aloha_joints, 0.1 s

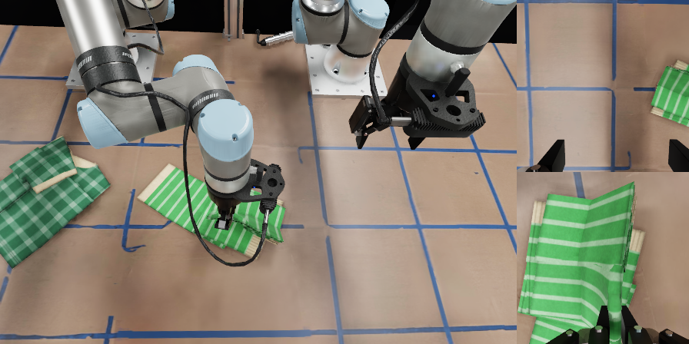R joints 112 -61 85 -115 -91 -58, 569 -4 121, 0 0 -100, 98 -18 0, 12. L joints -88 -93 -88 -86 90 2, 534 263 338, 6 0 -100, 0 -100 0, 88. Camera 860 6 810, -50 7 -86, 3 100 7
[-1.533, -1.617, -1.536, -1.497, 1.572, 0.035, 1.00, 1.953, -1.061, 1.488, -2.011, -1.581, -1.010, 0.14]

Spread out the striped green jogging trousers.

[-1.533, -1.617, -1.536, -1.497, 1.572, 0.035, 1.00, 1.966, -1.103, 1.505, -1.983, -1.581, -0.997, 0.00]
